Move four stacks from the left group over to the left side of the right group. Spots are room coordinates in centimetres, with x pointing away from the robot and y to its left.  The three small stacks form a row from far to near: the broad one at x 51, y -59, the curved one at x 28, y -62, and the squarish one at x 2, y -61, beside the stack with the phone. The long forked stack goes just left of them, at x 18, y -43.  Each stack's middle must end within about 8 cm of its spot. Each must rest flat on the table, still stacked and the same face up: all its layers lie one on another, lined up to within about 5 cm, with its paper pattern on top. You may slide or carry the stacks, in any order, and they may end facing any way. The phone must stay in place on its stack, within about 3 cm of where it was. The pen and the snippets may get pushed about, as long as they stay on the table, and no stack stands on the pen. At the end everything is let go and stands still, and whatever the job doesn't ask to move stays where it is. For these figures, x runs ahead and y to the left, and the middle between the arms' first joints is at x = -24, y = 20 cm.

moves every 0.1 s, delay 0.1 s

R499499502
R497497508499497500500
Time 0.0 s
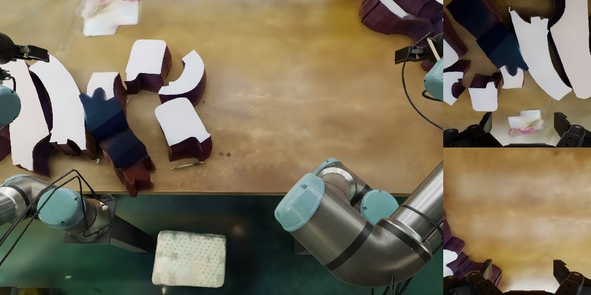C565 R627662391504588548400502505087 L361660400503586551400499506088

R494494517498494501500
R489490530496491501500
R483488544494487501500
R473489559492483501500
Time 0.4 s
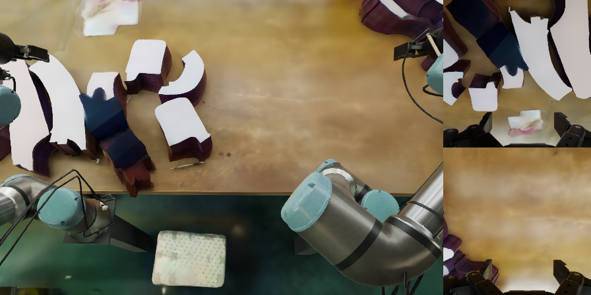C565 R625661395502588547400502501087 L361660400503586551400499506088

R462491575490480501500
R447497589489476500500
R429506601488474500500
R439508581491479499500
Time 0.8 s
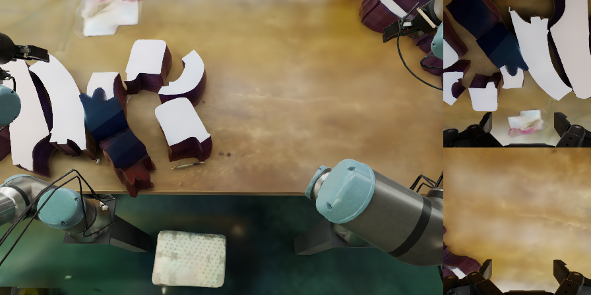C565 R618658412494592540401500484087 L361660400503586551400499506088

R422517586490478498500
R401528590489476497500
R416525572492480497500
R391538576491477496500
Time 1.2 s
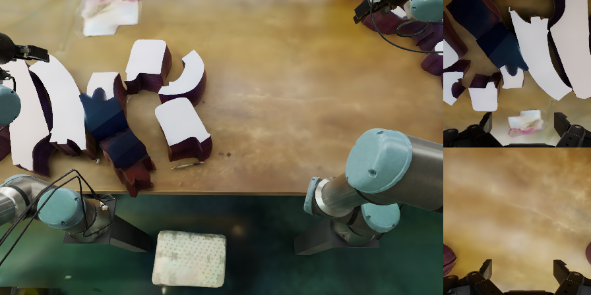C565 R601662434488595530406499466087 L361660400503586551400499506088

R416531554493483497500
R387545558492480496500
R412536542494485497500
R379552544493481495500
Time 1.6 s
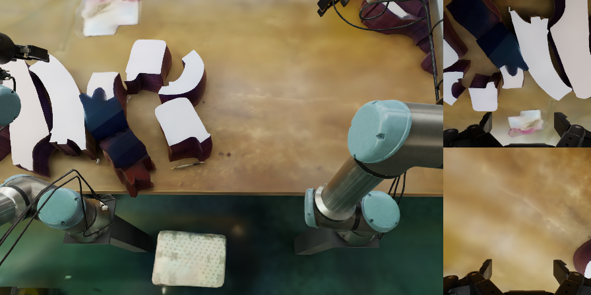C565 R578670450486597521413498451087 L361660400503586551400499506088

R405542532495485496500
R372559530494481494500
R400547520495485495500
R368564514494481494500
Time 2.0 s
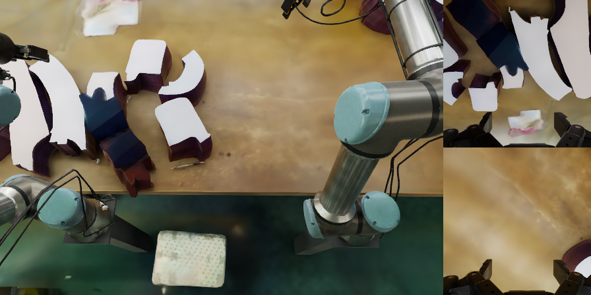C565 R552681460487598514421498439087 L361660400503586551400499506088

R398551508496486495500
R369568499495482494500
R400554496496487495500
R375569485496483494500
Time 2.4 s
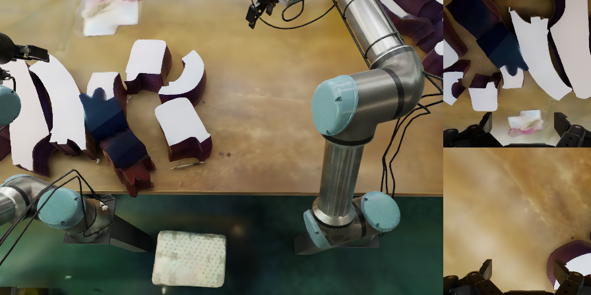C565 R525694464489599508430498428087 L361660400503586551400499506088

R405554485497487495500
R385568474497485494500
R413552478498488495500
R399564467498486494500
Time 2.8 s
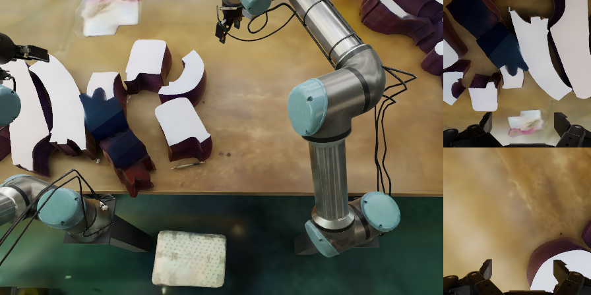C565 R498709462493600504439499420087 L361660400503586551400499506088

R394570458498485494500
R415557464498488495500
R417558460498489495500
R429551462499490496500
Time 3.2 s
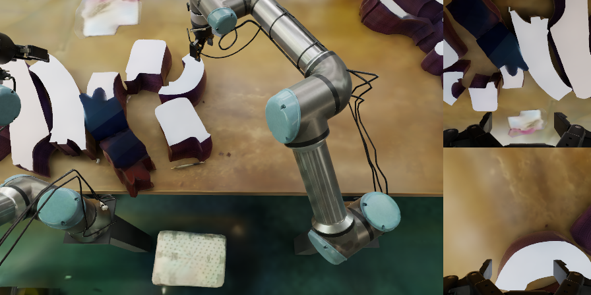C565 R474724454497600502449500414087 L361660400503586551400499506088

R443542467499492497500
R461530476500495498500
R476518486500497498500
R488510493
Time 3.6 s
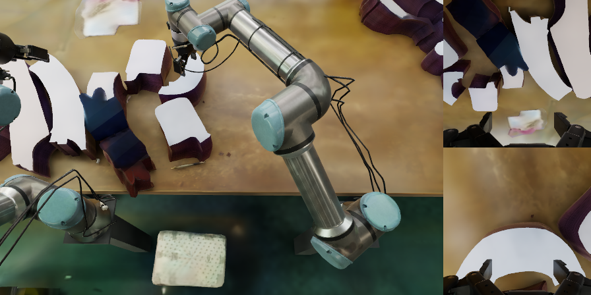C565 R460734447500600501455500411087 L361660400503586551400499506088

R494505497
R497503498
R499502499
hold
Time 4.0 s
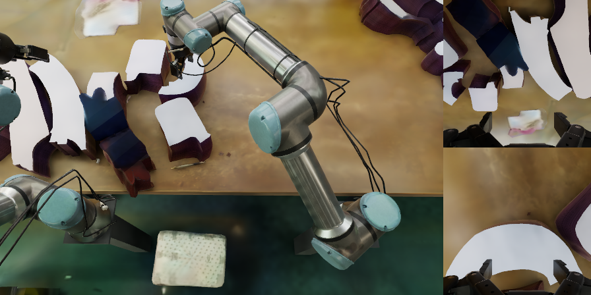C565 R458735446501600501456501410087 L361660400503586551400499506088

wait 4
R501504501
R502508502
R502511503
R502513504
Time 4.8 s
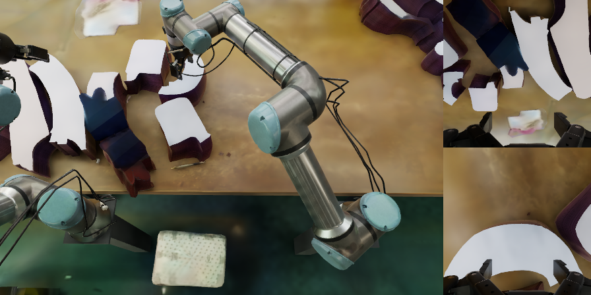C565 R458736446501600501456501410087 L361660400503586551400499506088

R503514504
R502513504
R502512503500501501500
R502511503
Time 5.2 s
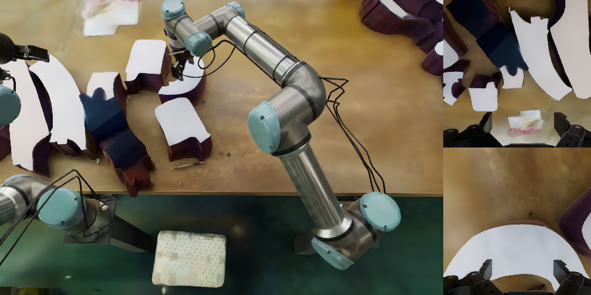C565 R458739446501600501456501410087 L361660400503586551400499506088

R502510502
R502509502
R501508502
R501506502
